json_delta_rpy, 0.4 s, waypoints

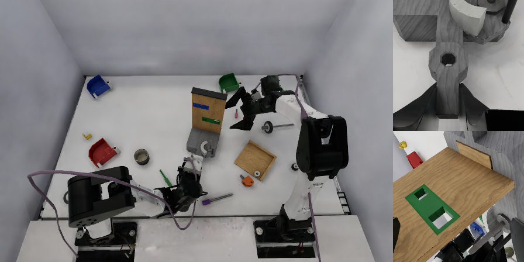R 402 -132 130, 27 74 -62, -43 -48 -76, 92. L 227 0 52, 93 -27 -26, -28 -96 0, 16. Camera -109 9 852, 53 -2 -85, -2 -100 1

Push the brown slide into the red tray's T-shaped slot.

{"right": {"position": {"x": 0.0, "y": -0.1, "z": -0.1}, "rotation": {"roll": 0.0, "pitch": 0.1, "yaw": 0.0}}, "left": {"position": {"x": -3.6, "y": 11.7, "z": -0.8}, "rotation": {"roll": 0.1, "pitch": 0.0, "yaw": 2.2}, "grip": 0.00}}
